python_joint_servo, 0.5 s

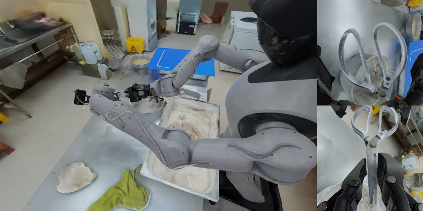R joints 18 -80 -18 -87 -35 38 43, 608 75 277, 91 27 -31, 41 -58 70, 16. L joints 10 -80 -68 -43 23 24 -63, 715 127 267, 58 -52 -63, 12 -71 69, 120. Camera 252 495 773, 25 -62 -75, -93 -38 0
right.servo_j([0.308, -1.391, -0.317, -1.511, -0.614, 0.661, 0.752])
right.gripper.move(0.016)
left.servo_j([0.182, -1.397, -1.193, -0.743, 0.395, 0.425, -1.104])
left.gripper.move(0.120)

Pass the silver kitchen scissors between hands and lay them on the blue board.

right.servo_j([0.268, -1.128, -0.323, -1.759, -0.679, 0.738, 0.737])
right.gripper.move(0.000)
left.servo_j([0.238, -1.250, -1.194, -1.007, 0.398, 0.531, -1.259])
left.gripper.move(0.121)
